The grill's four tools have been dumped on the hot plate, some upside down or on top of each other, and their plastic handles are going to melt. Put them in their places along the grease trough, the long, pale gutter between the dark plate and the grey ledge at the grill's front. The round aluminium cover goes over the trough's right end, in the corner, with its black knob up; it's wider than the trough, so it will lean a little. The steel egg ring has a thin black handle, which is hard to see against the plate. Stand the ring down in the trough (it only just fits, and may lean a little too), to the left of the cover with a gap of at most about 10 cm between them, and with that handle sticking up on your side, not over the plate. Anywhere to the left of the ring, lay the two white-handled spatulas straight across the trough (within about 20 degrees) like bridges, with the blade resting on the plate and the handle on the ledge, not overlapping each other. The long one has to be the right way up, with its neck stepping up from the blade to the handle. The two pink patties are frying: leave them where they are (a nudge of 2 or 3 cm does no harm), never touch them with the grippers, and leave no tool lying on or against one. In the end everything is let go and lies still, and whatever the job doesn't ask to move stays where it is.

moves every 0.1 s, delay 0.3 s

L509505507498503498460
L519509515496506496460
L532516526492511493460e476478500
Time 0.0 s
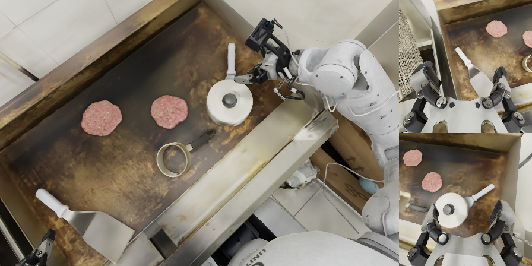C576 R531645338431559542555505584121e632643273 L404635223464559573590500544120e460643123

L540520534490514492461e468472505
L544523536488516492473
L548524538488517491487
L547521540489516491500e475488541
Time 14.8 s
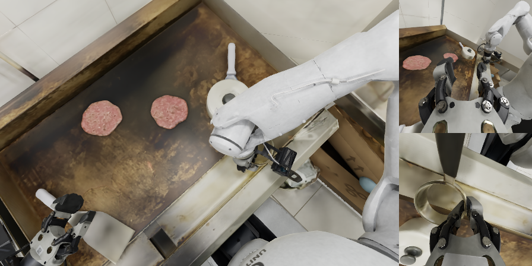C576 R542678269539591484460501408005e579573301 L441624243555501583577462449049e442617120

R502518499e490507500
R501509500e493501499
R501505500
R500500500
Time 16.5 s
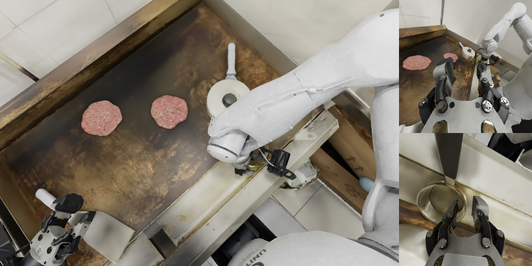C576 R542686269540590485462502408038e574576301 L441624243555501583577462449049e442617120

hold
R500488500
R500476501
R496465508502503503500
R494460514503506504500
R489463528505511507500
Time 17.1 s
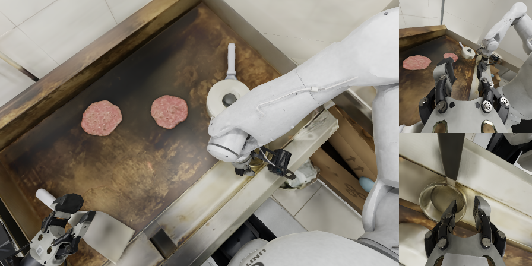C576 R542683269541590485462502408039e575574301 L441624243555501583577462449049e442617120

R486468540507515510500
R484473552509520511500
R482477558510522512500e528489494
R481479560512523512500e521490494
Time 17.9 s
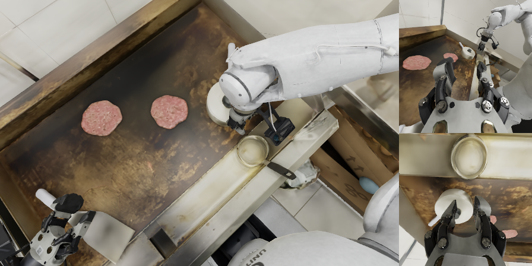C576 R531658302511599495424505435039e596563297 L441624243555501583577462449049e442617120

R492491524505509504500e496490495
R496496512502505502500e494489495
R500498507
hold
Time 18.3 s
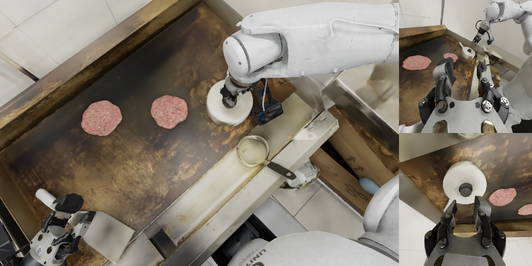C576 R526653317502600504412503452039e599562297 L441624243555501583577462449049e442617120

hold
hold
R500512501501501500531
R499524501501501500531
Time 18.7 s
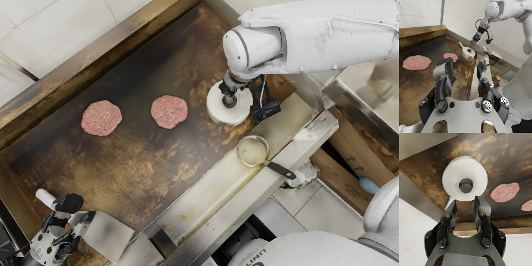C576 R526653318502600505412504453039e597561296 L441624243555501583577462449049e442617120

R500532498499501499520
R500534498e486507505
R500527499e487501501
R502519501500501499500
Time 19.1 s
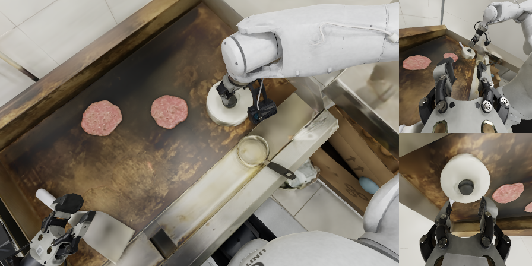C576 R525660319502600506411504454069e595563298 L441624243555501583577462449049e442617120

R501509501
R501503499
R501500500
hold
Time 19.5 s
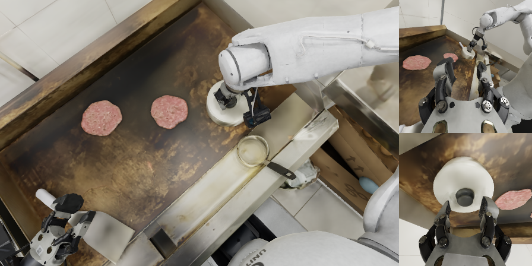C576 R525668319502600506411504455069e592565299 L441624243555501583577462449049e442617120

R501501500500500500460
R501501500500500500460
R500501500500500500460
R500500500500500500462
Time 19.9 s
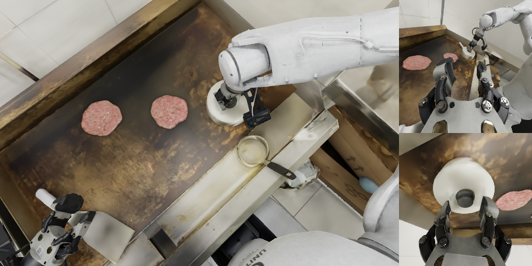C576 R525668319502600506411504455057e592565299 L441624243555501583577462449049e442617120

R500500500500500500465
R500500500500500500465
R500500500500500500465
R501488500
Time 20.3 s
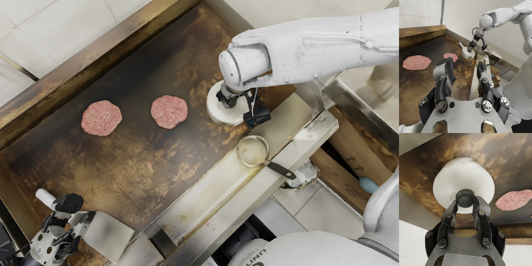C576 R525668319502600506411504455035e592565299 L441624243555501583577462449049e442617120

R502475501
R512465502499499500490
R524463501499498499490e520472480
R542471499498499499490e533475478
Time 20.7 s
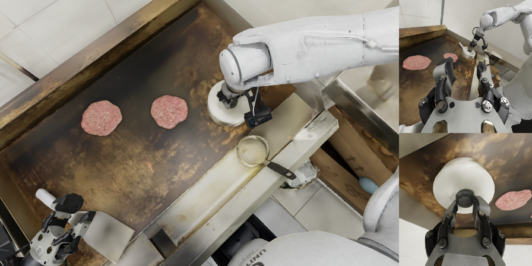C576 R526666319502600505411504455035e594563298 L441624243555501583577462449049e442617120

R556479497497500498490
R564490494495501498490
R564496493495501498490
R564500492495502498490
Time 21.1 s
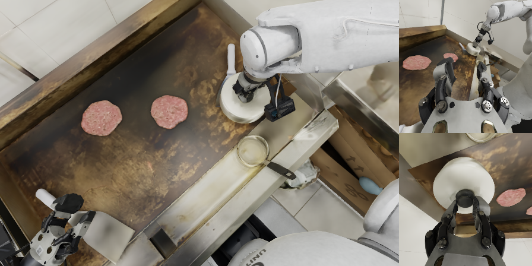C576 R542654318505600501412505453035e606555290 L441624243555501583577462449049e442617120

R562502492495502499490
R550504493496501499490
R540505495497501499490e516493480
R523509498e505494490
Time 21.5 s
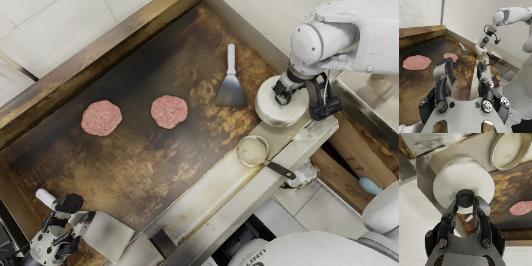C576 R568654315508599493412504453035e623555282 L441624243555501583577462449049e442617120

R511512500
R503508499
R501503499
hold
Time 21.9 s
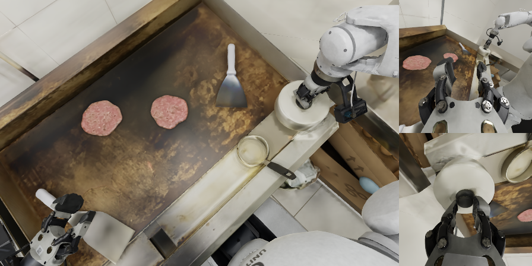C576 R579658314509599491411504454035e630554277 L441624243555501583577462449049e442617120

hold
R499510500
R498520499
R498520497
R498515497
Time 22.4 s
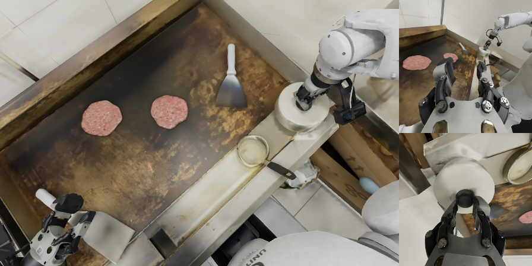C576 R579660314509599491411504454035e630556279 L441624243555501583577462449049e442617120

R499507499
R499502499
hold
hold
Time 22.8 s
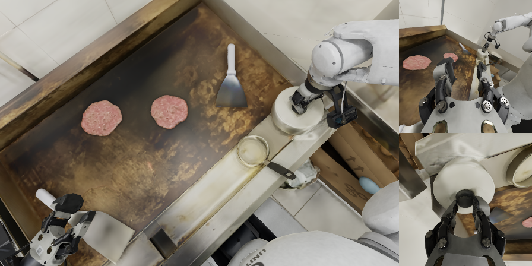C576 R579666313509599490411504454035e629558281 L441624243555501583577462449049e442617120

R499499501500500500535
R499499501500500500535
R500500500500500500530
R501500500500500500511
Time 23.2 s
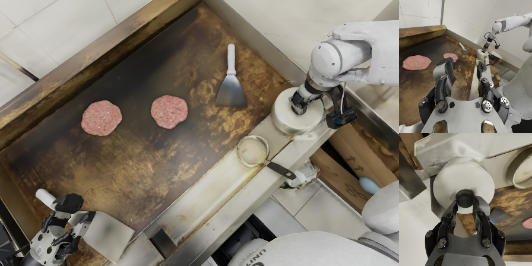C576 R579666313509599491411504454039e629558282 L441624243555501583577462449049e442617120

hold
hold
hold
hold
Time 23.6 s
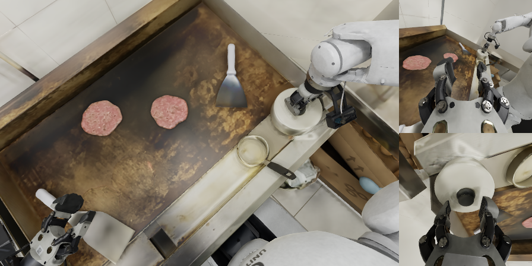C576 R579666313509599491411504454069e629558281 L441624243555501583577462449049e442617120

R499487500
R499475500
R493468508502502501500
R487468514502504501500
R475481525503507501500e480493509
R467495533504509501500e470499521
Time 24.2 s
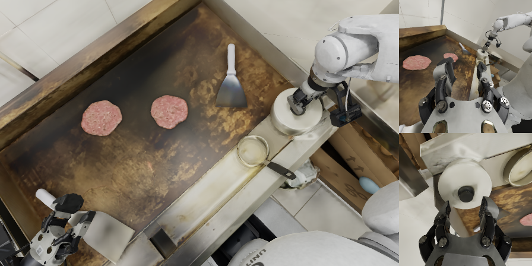C576 R578659313509599490411504455069e628556280 L441624243555501583577462449049e442617120

R461509539504510501500
R455516543504512502500
R454520544503512502500
R454520544503512501500
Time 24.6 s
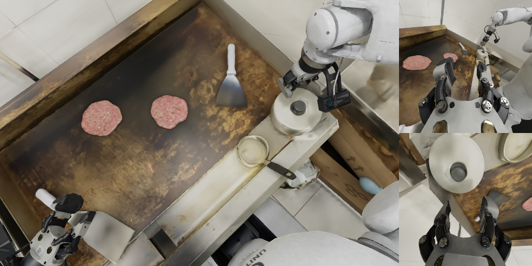C576 R566654326506600494406504467069e618555285 L441624243555501583577462449049e442617120

R454520544504513501500
R453521544504512501500
R458519540504511501500
R462517536504510501500
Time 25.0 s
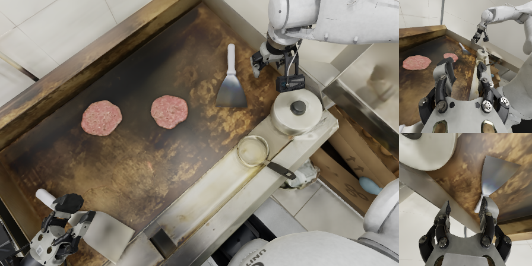C576 R549660342503600498402502483069e603562296 L441624243555501583577462449049e442617120

R472513526502507501500e460520505
R480510518501505500500e468516502
R491505510501503499500
R497503503
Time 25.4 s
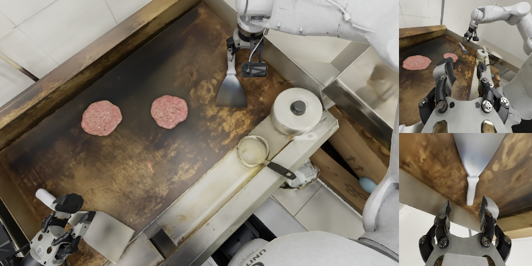C576 R533667357500600503400500498069e584571301 L441624243555501583577462449049e442617120

hold
hold
hold
hold
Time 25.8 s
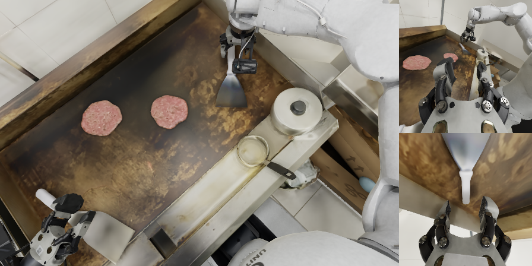C576 R530669361501600504400501501069e577575302 L441624243555501583577462449049e442617120

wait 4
R500512500500500500495
R500523501500500500495
R501531501
R501533501
R501526500
R501518500
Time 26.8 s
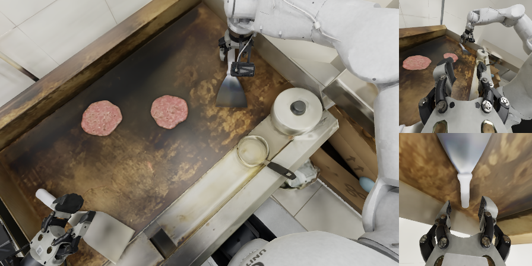C576 R529676361501600504400501501065e576579303 L441624243555501583577462449049e442617120

R499508501
R499503501
hold
hold
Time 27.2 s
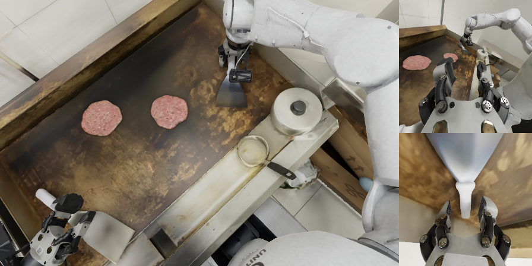C576 R529684361501600503400501502065e575583303 L441624243555501583577462449049e442617120

hold
hold
R500500500500500500460
R500500500500500500460
R500500500500500500460
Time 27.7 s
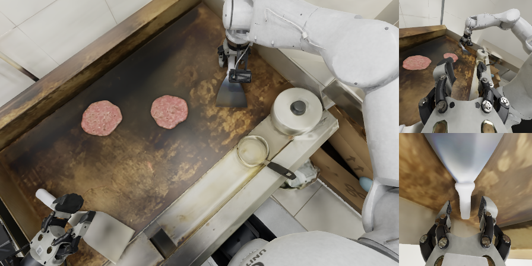C576 R529684361501600504400501502065e575584303 L441624243555501583577462449049e442617120

R500500500500500500466
R500500500500500500469
R500500500500500500469
R500500500500500500469
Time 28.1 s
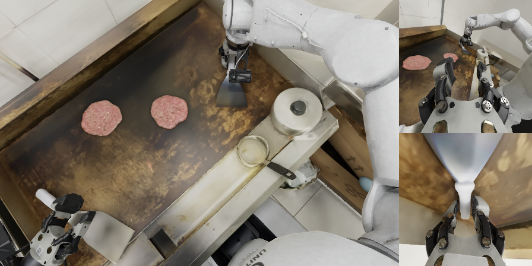C576 R529684361501600504400501502032e575584303 L441624243555501583577462449049e442617120

R500488500
R500475500
R500466494501505500490
R500464487501509500490
R498471476501514501490
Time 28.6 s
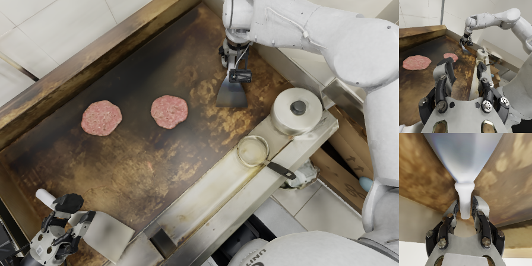C576 R529680361501600503400501501032e576581303 L441624243555501583577462449049e442617120

R496478471501517501490
R495488467499516501490e505475490
R495492470500515501490e492470486
R501495474502516498490
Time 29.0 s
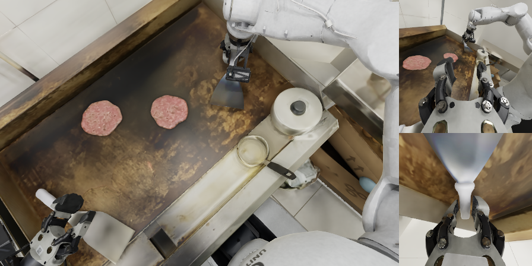C576 R529669355503600505402502519032e581572301 L441624243555501583577462449049e442617120

R502498473501516498490
R500500469501516499490
R499499468501517499490e479472478
R500499465501520498490e473470473
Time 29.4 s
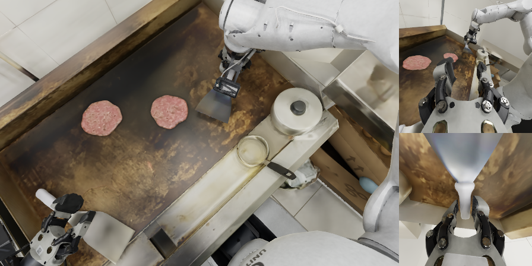C576 R527667341503600504411501545032e579562296 L441624243555501583577462449049e442617120

R502499465502521498490
R501500460501523498490
R500499456501525498490
R499499454501526498490
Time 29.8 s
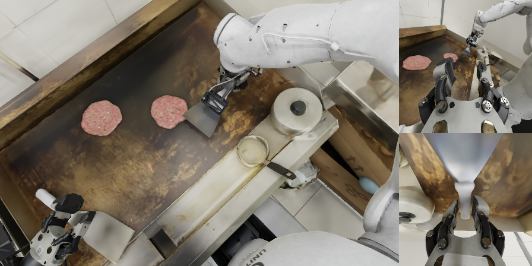C576 R526668328503600504425500566032e573554289 L441624243555501583577462449049e442617120

R499500451500527498490e489487479
R499500451500528498490e494490484
R497500448500527498490
R496500448500527498490
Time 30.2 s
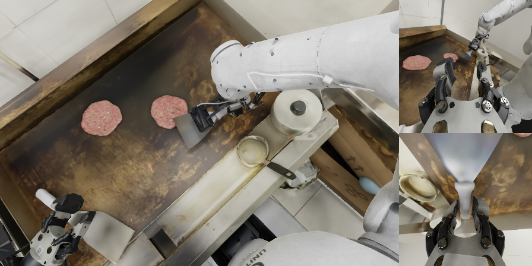C576 R525668307507600503461500592032e565546277 L441624243555501583577462449049e442617120

R496500448500527499490
R497500449500527499490e501497496
R497500449499527498490e503500502
R495501447498527499490
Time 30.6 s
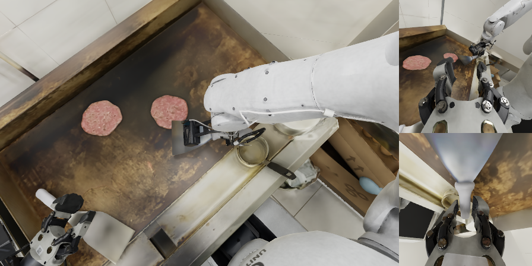C576 R523668286508600499504501600032e562543272 L441624243555501583577462449049e442617120

R495501447499527500490
R496502449499526499490
R496502450499526499490e496506507
R497505459499521499490e495509509
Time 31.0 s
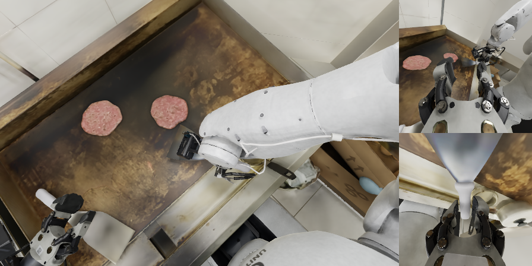C576 R521669265509599495545501589032e561543271 L441624243555501583577462449049e442617120

R498506464498516500490
R499511480500509500490
R501515491500503500490
R501510497
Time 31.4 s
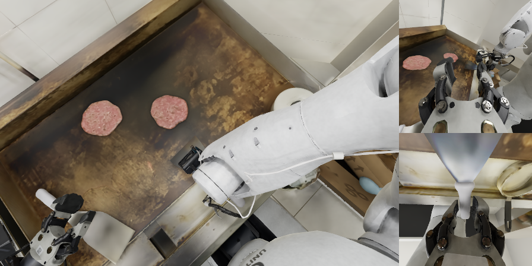C576 R520670248507599491572501569032e559545271 L441624243555501583577462449049e442617120

R501503500
hold
hold
R501508501
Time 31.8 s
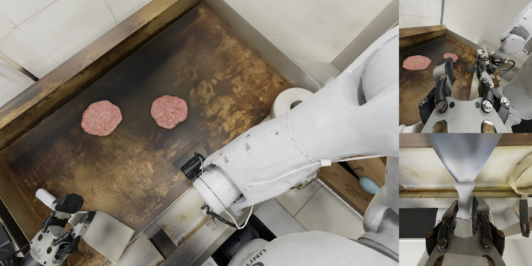C576 R520674246507599491574501567032e555547272 L441624243555501583577462449049e442617120

R501515500500500499490
R502516500
R501513500
R501507500
R500503500
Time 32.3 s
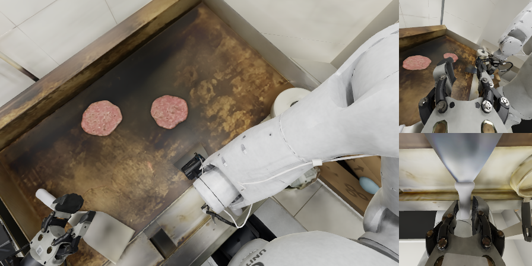C576 R520678245508599491574500567032e553549272 L441624243555501583577462449049e442617120

hold
hold
hold
hold
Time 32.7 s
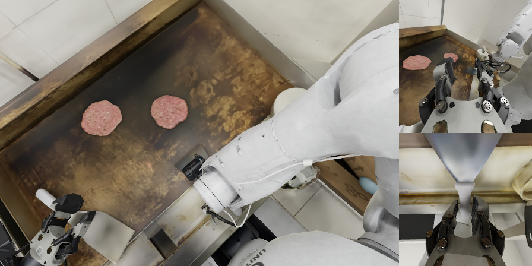C576 R521680245508599491574500567032e552550272 L441624243555501583577462449049e442617120

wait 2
R500500500500500500529 L495504500496496502506
R500500500499500500529 L490509500492492504506
R500500500499500500524 L485514498487487506500
R500500500500500500507 L481519497483484507500
R500487500 L480521495480483508500
R501474500 L480522495479483508500
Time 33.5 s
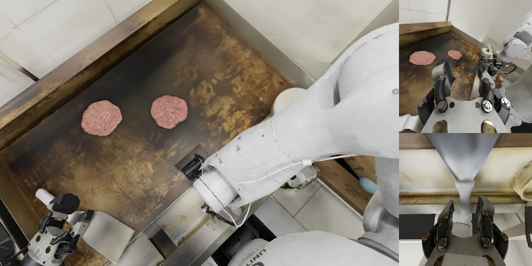C576 R520680245508599490574501567058e552550272 L437628243544513589584460464055e442612116

R504460505 L480521496480483507500
R508452510 L479519497480482506500
R514458520e548479503 L479519497479482504500
R519468526e547486506 L481518498480483503500
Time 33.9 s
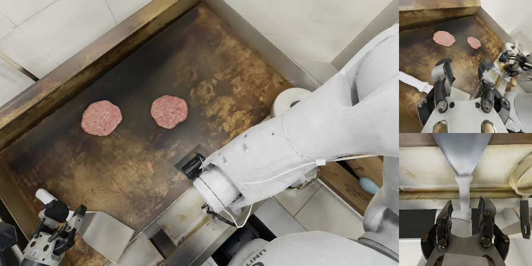C576 R522671246509599490574500567059e559545272 L427638241517544588593464500055e443604113

R519480522 L481518499480483501500
R515486518 L481518500480482499500
R509493509 L479517501481482497500
R503498503 L479517501481482496500
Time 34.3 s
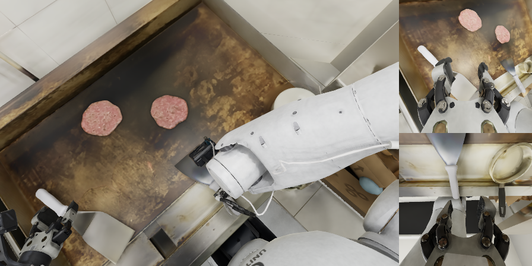C576 R528658255508599491574500568059e574539272 L417648239492571570590474536055e440608118

L478517500481482494500
Re497497494 L479517500481482493500
Re497497494 L480515500484484493500
L484513501487486494500
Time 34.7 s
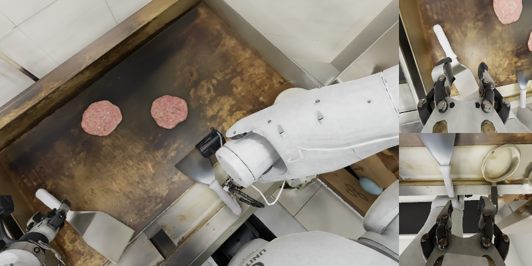C576 R530656257508599491574500567059e579537272 L408657237482589542574484565055e435614134

L485512499488488495500e493484530
L487511499489489495500e494481528
L486508498490491497500
L490507499492493497500
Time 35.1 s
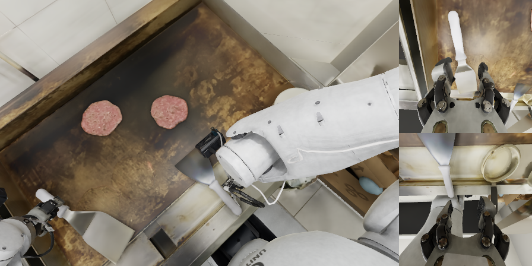C576 R530656257508599491574500567059e579537271 L402662236484596521559492580055e432613148

L494503500496496498500
L496500500
hold
hold
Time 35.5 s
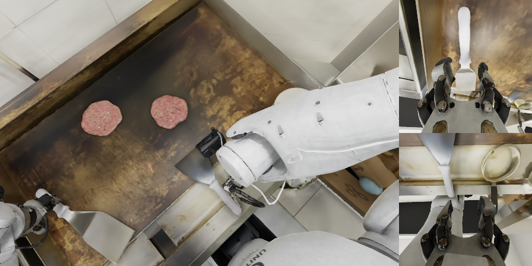C576 R530656257508599491574500567059e579537271 L398666236488599507549500587055e431607156

hold
L499511500
L498523501
L498531500
L498532501e502506504
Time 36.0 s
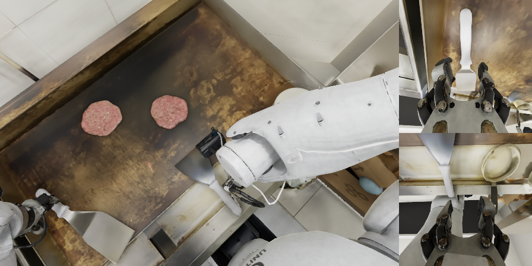C576 R530656257508599491574500567059e579537271 L397667236488599507549500587055e431607158

L499525500e500501503
L497518498
L498508500
L500504499
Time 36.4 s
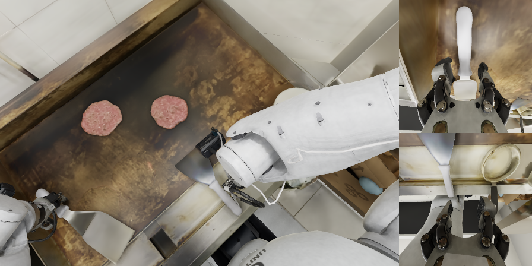C576 R530656257508599491574500567059e579537271 L397678237489599507548499587055e432610158

hold
hold
L500501499500500500460
L500501499500500500460
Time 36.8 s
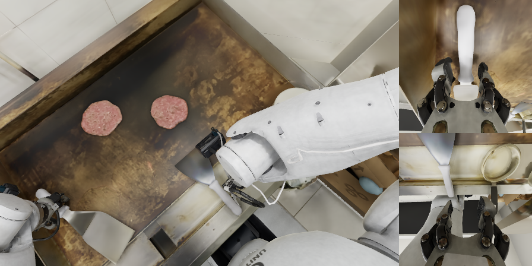C576 R530656257508599491574500567059e579537271 L396680236488599507549500587055e432610159

L500500500500500500460
L500500500500500500463
L500500500500500500463
L500500500500500500463
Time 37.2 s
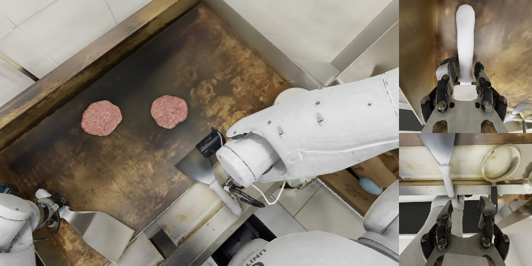C576 R530656257508599491574500567059e579537271 L396681236488599507549500587038e432610159

L501489500
L501477501
L507467504499506501490
L515466505498512502490
L529472506496520503490e496474500
